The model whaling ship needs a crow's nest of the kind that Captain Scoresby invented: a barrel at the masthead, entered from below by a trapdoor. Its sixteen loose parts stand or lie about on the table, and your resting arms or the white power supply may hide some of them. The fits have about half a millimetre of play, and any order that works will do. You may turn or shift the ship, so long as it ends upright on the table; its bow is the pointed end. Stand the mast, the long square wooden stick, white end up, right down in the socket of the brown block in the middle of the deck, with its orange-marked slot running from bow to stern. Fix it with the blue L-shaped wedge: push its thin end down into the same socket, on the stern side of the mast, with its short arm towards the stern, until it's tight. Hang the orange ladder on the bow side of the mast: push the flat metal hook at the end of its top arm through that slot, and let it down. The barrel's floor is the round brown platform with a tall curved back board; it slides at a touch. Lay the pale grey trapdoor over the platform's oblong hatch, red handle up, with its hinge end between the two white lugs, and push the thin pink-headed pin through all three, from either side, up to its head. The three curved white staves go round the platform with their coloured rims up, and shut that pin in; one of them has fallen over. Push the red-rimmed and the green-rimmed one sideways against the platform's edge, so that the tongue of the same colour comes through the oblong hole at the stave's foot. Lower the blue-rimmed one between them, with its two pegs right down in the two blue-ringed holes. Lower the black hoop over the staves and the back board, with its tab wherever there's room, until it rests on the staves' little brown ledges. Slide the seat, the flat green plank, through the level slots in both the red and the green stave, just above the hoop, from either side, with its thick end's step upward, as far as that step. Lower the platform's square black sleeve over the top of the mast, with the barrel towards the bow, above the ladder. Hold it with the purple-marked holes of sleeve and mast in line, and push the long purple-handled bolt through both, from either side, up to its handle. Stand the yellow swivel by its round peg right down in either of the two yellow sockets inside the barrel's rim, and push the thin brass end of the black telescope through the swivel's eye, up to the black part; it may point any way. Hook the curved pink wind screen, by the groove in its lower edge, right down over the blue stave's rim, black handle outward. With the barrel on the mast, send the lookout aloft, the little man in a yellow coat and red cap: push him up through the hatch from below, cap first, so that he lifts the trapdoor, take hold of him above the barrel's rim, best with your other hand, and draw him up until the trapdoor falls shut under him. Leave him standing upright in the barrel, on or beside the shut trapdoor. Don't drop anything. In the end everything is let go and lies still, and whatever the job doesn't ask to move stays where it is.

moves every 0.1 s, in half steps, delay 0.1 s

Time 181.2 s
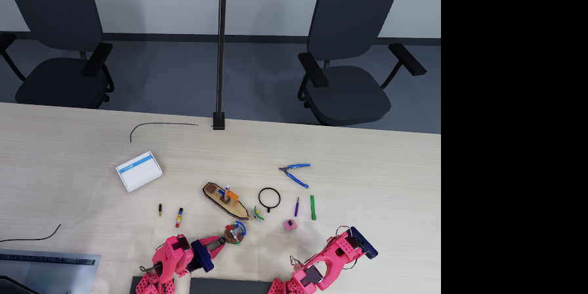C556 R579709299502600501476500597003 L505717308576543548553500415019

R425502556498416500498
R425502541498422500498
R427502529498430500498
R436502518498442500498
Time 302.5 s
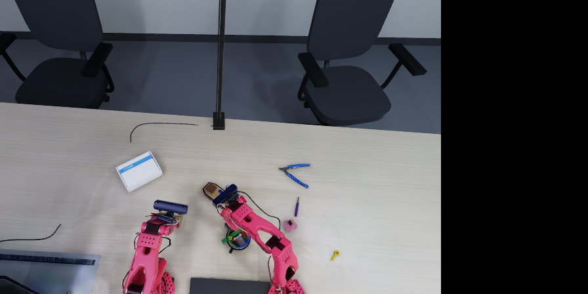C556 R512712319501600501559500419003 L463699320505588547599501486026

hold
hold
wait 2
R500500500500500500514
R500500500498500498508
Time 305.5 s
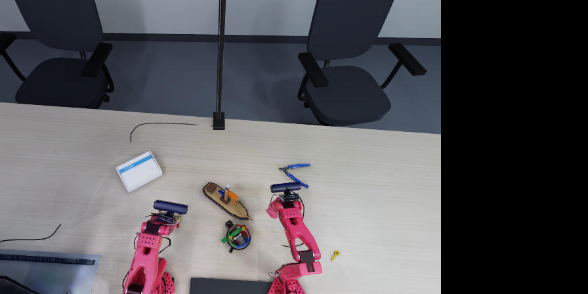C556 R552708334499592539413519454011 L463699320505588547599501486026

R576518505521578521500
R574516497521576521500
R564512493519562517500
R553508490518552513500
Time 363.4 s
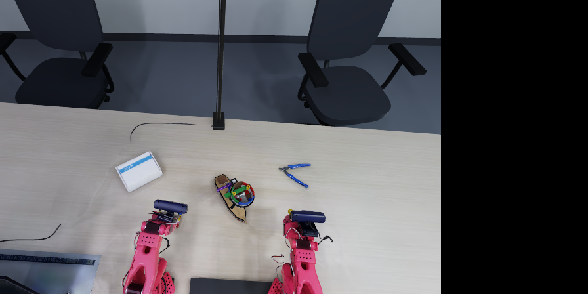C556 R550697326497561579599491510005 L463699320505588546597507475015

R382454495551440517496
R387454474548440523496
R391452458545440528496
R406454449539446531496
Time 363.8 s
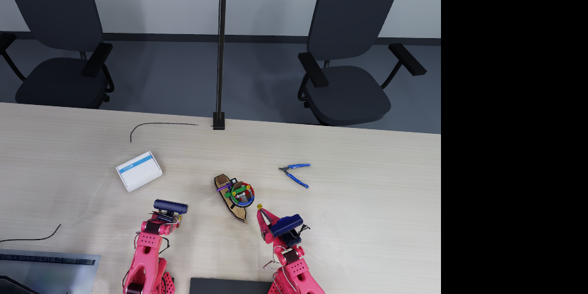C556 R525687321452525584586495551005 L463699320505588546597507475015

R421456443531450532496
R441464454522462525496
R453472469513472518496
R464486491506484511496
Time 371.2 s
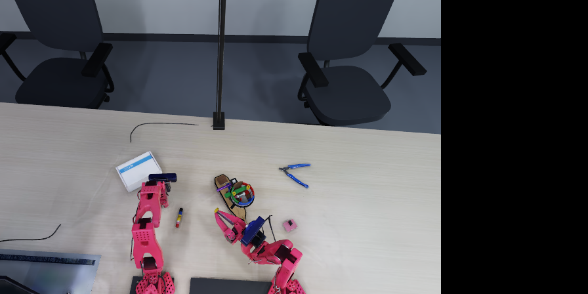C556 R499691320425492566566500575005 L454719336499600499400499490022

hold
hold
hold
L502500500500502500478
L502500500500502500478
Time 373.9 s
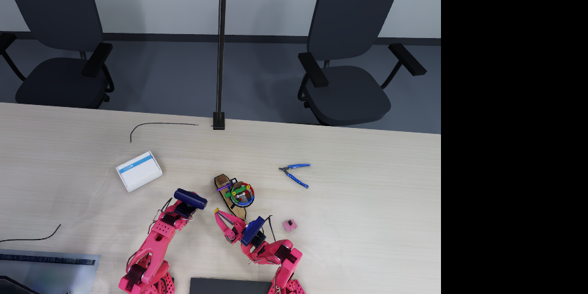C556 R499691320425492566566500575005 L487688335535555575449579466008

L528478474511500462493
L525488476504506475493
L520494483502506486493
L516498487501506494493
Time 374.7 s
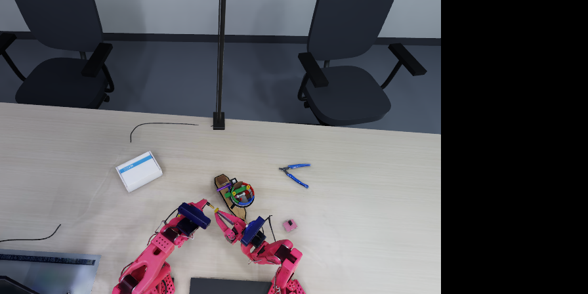C556 R499691320425492566566500575005 L493685329549543576466590471008

L500496500
L500494500
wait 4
L502500498500502502493
L503502495501504504493
L504502497
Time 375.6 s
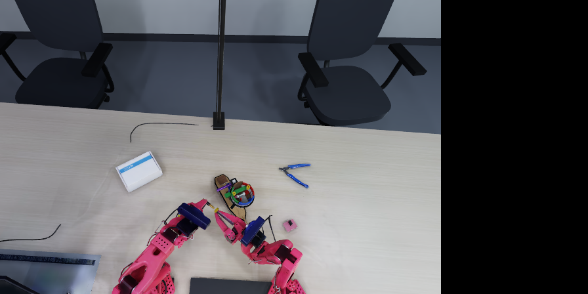C556 R499691320425492566566500575005 L494685329550542576467590472008

L504500497
L504502497
hold
hold
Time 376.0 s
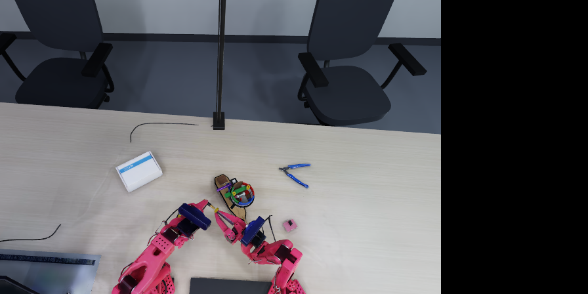C556 R499691320425492566566500575005 L494685329551542575466590472008

hold
L500504498501502504493
L500504498
L503502495500502500493
L507500493500504500493
L509504493498504498493
L511506492496506499493
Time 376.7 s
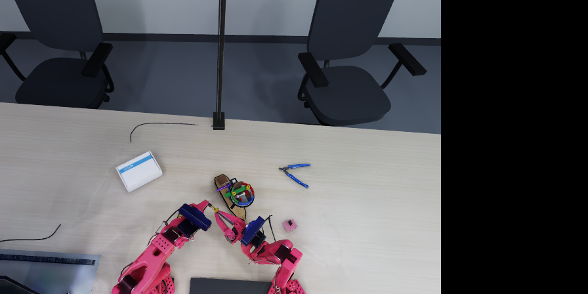C556 R499691320425492566566500575005 L495685328552542574466590472008

L511506492498506500493
L512504488498508500493
L516506485496508499493
L520506485498510498493
L500500500500500500493
hold
L504500497
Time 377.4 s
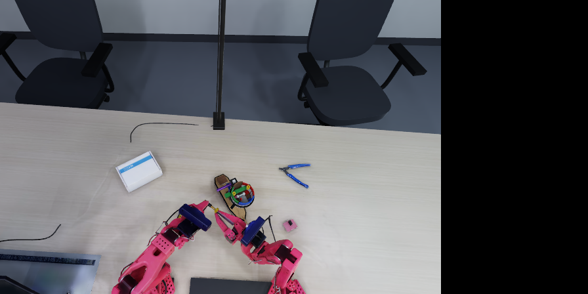C556 R499691320425492566566500575005 L495685328552543574466590472008

L504502497
L500498500502500500493
L496494503502500502493
L496496503
L496496503502498502493
L496496503
L498496502
L498496502
L498496502
hold
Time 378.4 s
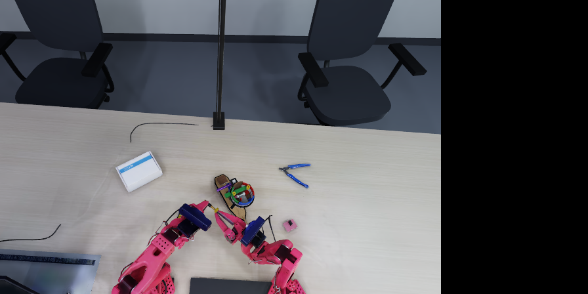C556 R499691320425492566566500575005 L495685328551543574466590472008

hold
hold
L498498502
hold
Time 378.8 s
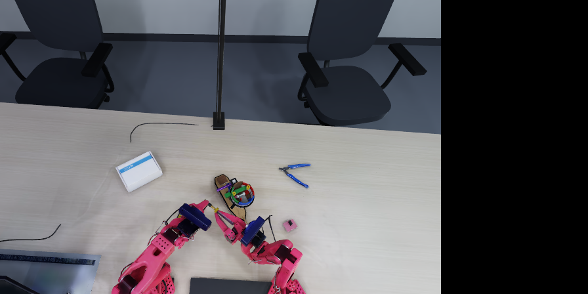C556 R499690320425492566566500575005 L495685328552542575466590473008

L496502501502498500493
L494504503
L502502498500500498493
L509506493497504496493
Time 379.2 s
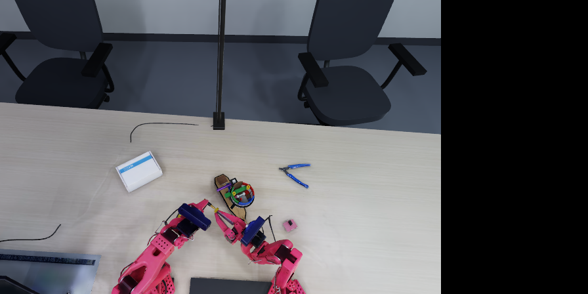C556 R499690320425492566566500575005 L494684329551541575466590473008

L507506493
L509508493496504499493
L511510492494504499493
L513508490494506499493
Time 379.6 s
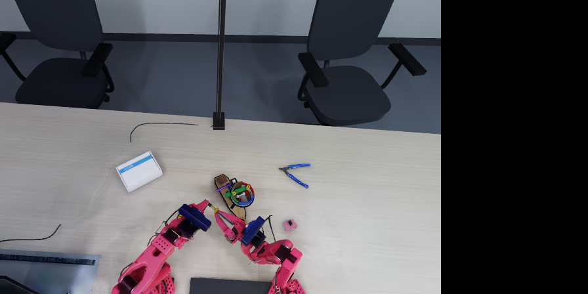C556 R498690320425492566566500575005 L495685328552541575466590474008

L516506487495508497493
L516506487495508497493
L511508490495504497493
L511508492495504497493
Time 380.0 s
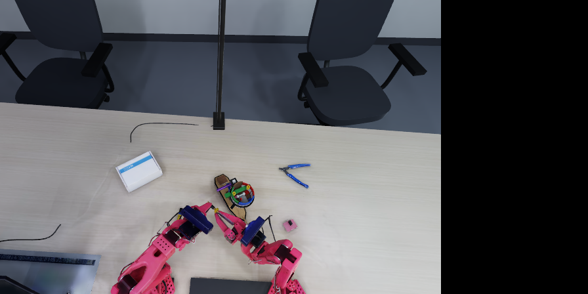C556 R498691320425493566566500575005 L498685326556541572466590474008

L509506493
L505506495
L504504497
L504504497
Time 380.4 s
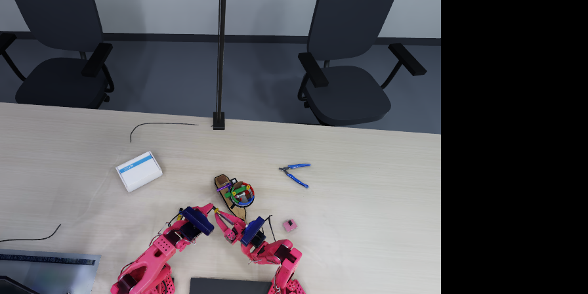C556 R498691320425493566566500575005 L498685326557541571466591474008

L503506495
L503506495
L504504497
L502504498
L502506498
L502504498
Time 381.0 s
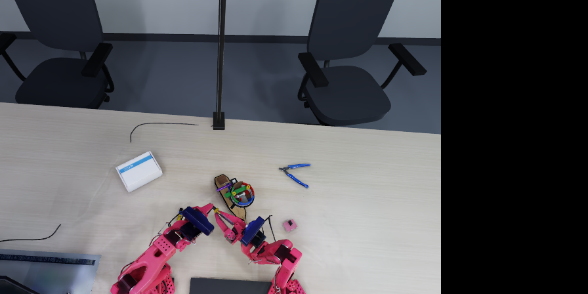C556 R499691320425493566566500575005 L498685326557541571467591474008

L502502498
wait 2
L502502498500502500514
L502502498500502500513
L500500500500500500510
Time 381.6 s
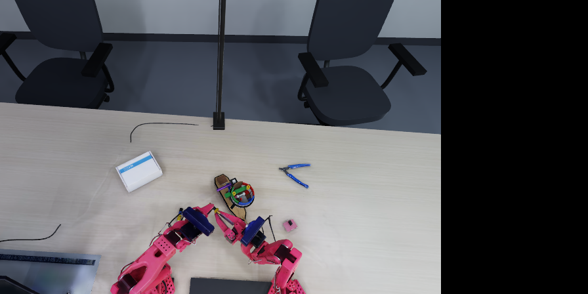C556 R499691320425493566566500575005 L500686324559542569466590474018

L493498507
L495498505
L495498505
L496498503
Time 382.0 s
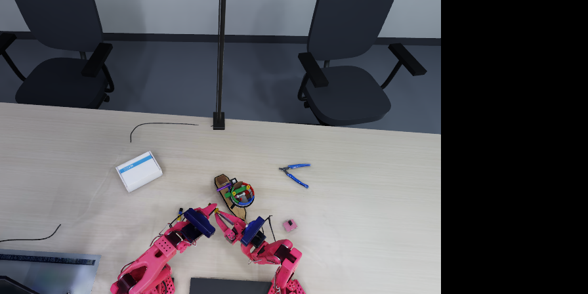C556 R499691320425493566566500575005 L499686325559542569466590474020

hold
hold
L494498503502498500500
L490498503504498501500
L487496496502498502500
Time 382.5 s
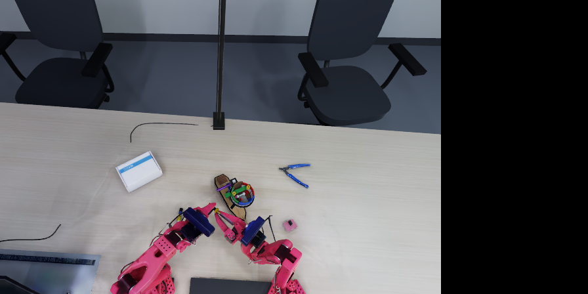C556 R499691320425493566566500575005 L498686325557542570466590473020

L484496486
L479498481496498503500
L475496481495496505500
L453512499482482513500
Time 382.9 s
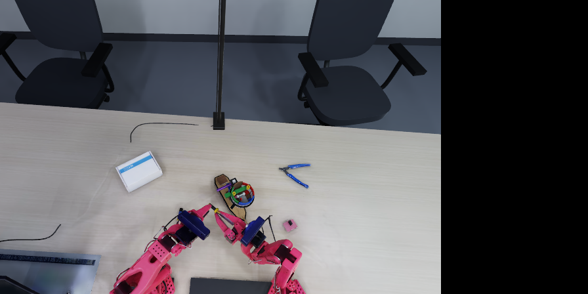C556 R499691320425493566566500575005 L494685322556543571466590472020

L434532516469468523500
L419538512459458524500
L408544504449454524500
L418536494452456519500
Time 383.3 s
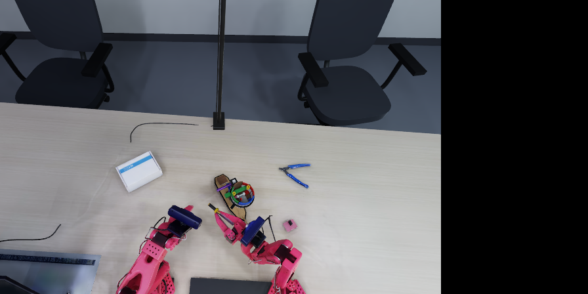C556 R499691320425493566566500575005 L477694324524573565466568436020

L429526484457462512500
L451516485471474508500
L470508488482484505500
L487502492490492501500
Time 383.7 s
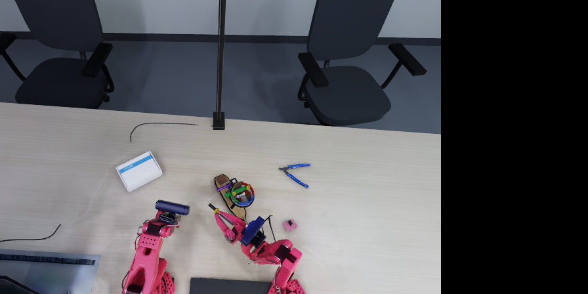C556 R499691320425493566566500575005 L465699321506587548478548415020

hold
hold
hold
hold
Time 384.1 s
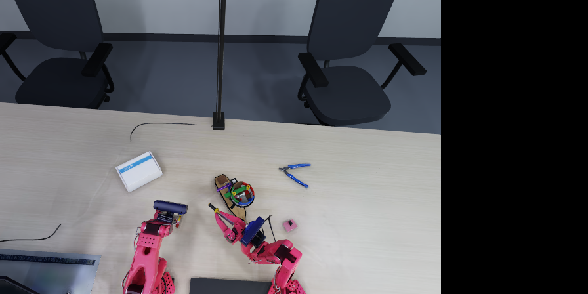C556 R499691320425493566566500575005 L465699321505588547479547415020

hold
hold
R501494504500502502496
R501488508
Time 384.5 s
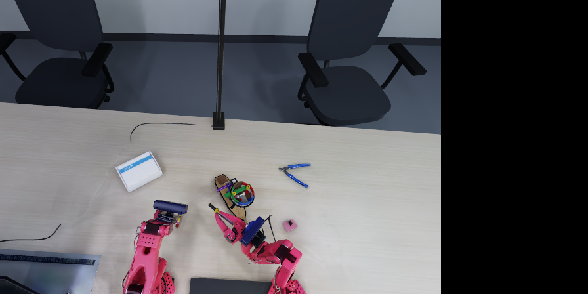C556 R499691320425493566566500575005 L465699321505588547479547414020

R502480512500504500496
R500472514
R504462516500506500496
R507454519500508500496
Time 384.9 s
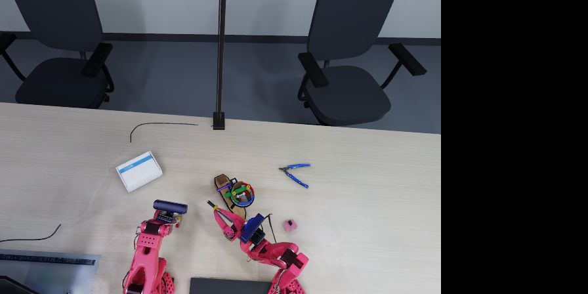C556 R498685322426494567567500574005 L465699321505588547479547414020

R513454518500508502496
R519458517498510502496
R528468522496514501496
R532476526496516501496
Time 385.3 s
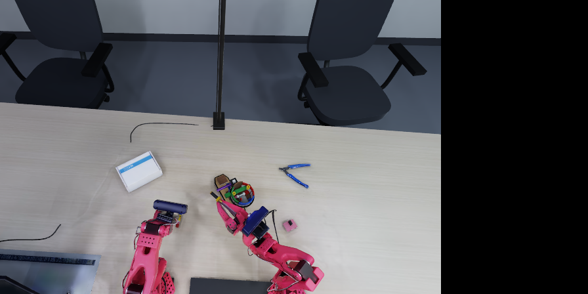C556 R501678325430495571571501570005 L465699321505588547479547414020

R532488526496516501496
R530494524496514503496
R525498520496512503496
R516498512498508500496
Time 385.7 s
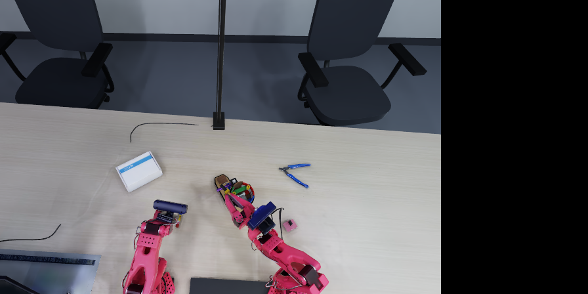C556 R506676330437496578578503563005 L465699321505588547479547414020

R514498510498506500496
R516498512498508502496
R516498512498508502496
R516498512498508502496
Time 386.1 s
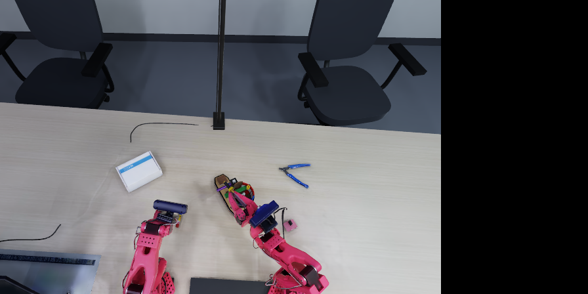C556 R509676331440497580580503560005 L465699321505588547479547414020

R514498510498506500496
R513498508498506500496
R513498508498506502496
R509498507
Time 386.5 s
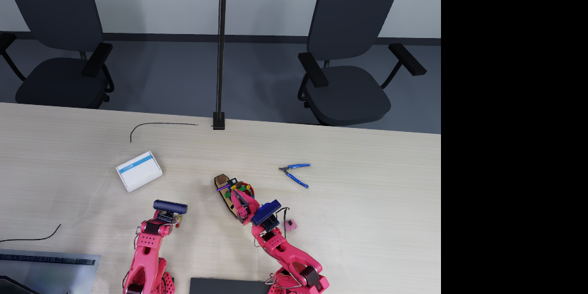C556 R511676333443498582582504557005 L465699321505588547479547414020

R507500505
R505500503
R505498503
R505500503
R505500503
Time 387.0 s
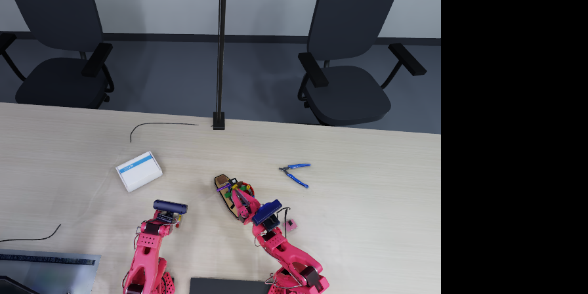C556 R511676333443498582582504557005 L465699321505588547479547414020

R502498502
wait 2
R500506502
R502512502498500498496
R502510500
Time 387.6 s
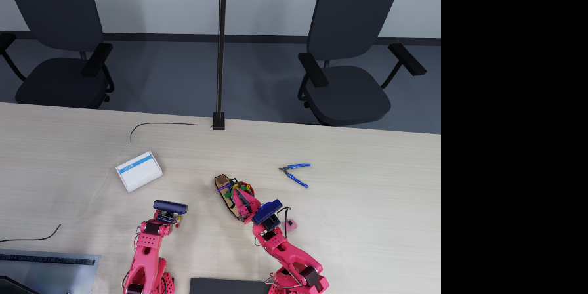C556 R511676333444498583583504556005 L465699321505588547479547414020

R502506500
R500506500
R500508500
R502506498
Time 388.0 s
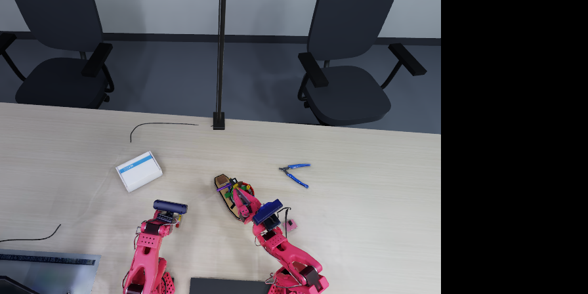C556 R511676333444497583583504556005 L465699321505588547479547414020

R502504498
hold
hold
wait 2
R498502498
